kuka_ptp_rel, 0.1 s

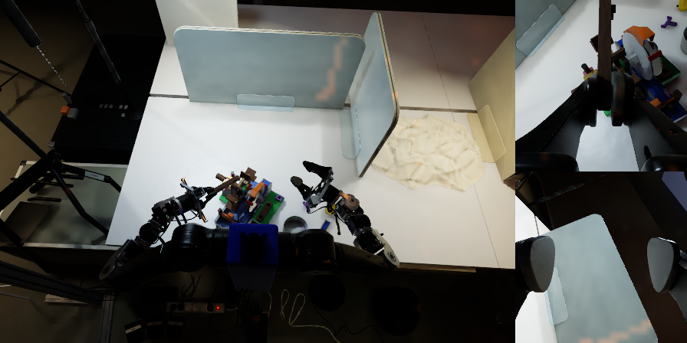R joints 6 55 -22 95 -18 -11 47, 311 -146 354, 50 83 23, 14 -34 93, 83. L joints 15 -55 3 120 -29 -29 14, 259 154 282, 62 -67 -41, -79 -53 -32, 12. Camera -200 -13 1278, 48 1 -88, 4 -100 1

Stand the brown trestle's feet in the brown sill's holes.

R: PTP_REL {A1 2.08, A2 0.06, A3 -1.38, A4 -0.56, A5 -4.25, A6 -0.79, A7 2.52}
R: GRIP(84.0)
L: PTP_REL {A1 -4.98, A2 1.29, A3 6.69, A4 0.19, A5 4.21, A6 -0.31, A7 -1.42}
L: GRIP(0.0)
